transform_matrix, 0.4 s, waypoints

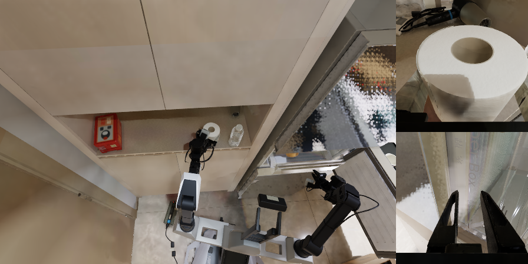R 448 -426 54, 82 21 -53, 51 13 85, 26. L 441 281 364, 94 -31 -15, -31 -95 0, 87. Camera -123 249 1311, 50 10 -86, 19 -98 0
right matrix: -0.248 0.512 0.822 0.448 0.969 0.128 0.213 -0.426 0.004 0.849 -0.528 0.054; gripper: 0.026
left matrix: 0.140 -0.315 0.939 0.441 -0.042 -0.949 -0.312 0.281 0.989 0.004 -0.146 0.364; gripper: 0.087

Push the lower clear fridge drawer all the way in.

right matrix: -0.263 0.481 0.836 0.497 0.965 0.132 0.227 -0.412 -0.001 0.867 -0.499 0.056; gripper: 0.025
left matrix: 0.147 -0.356 0.923 0.436 -0.047 -0.935 -0.353 0.255 0.988 0.008 -0.154 0.348; gripper: 0.046
